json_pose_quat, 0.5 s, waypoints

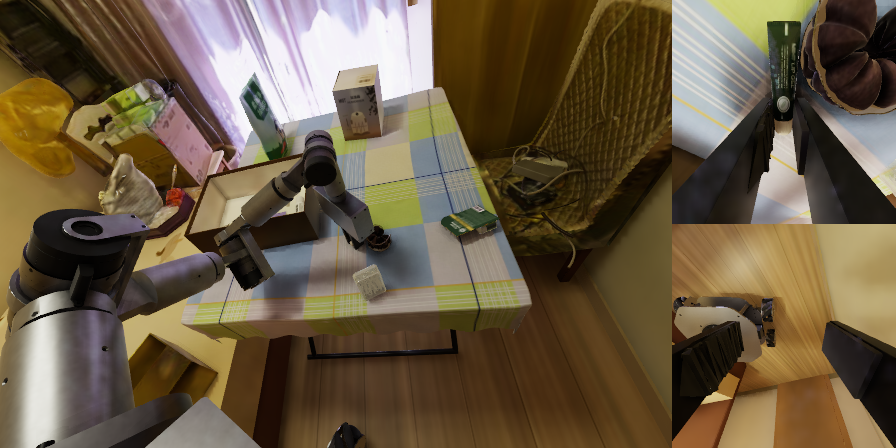R 439 -445 -1, -30 2 -95, 1 -100 -2, 72. L 607 351 14, 0 0 -100, -36 -93 0, 15. Base. Head 35 55. Camera 292 27 596, 44 51 -74, 50 -82 -27
{"right": {"position": [0.439, -0.445, -0.001], "rotation": [0.009, -0.988, -0.008, 0.152], "gripper": 0.072}, "left": {"position": [0.607, 0.351, 0.014], "rotation": [0.002, -0.983, 0.183, 0.001], "gripper": 0.015}, "base": [0.000, 0.000, 0.000], "head": [0.606, 0.952]}

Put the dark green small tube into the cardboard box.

{"right": {"position": [0.439, -0.444, -0.001]}, "left": {"position": [0.606, 0.368, 0.102], "rotation": [0.005, -0.996, 0.092, 0.003], "gripper": 0.011}, "head": [0.604, 0.952]}
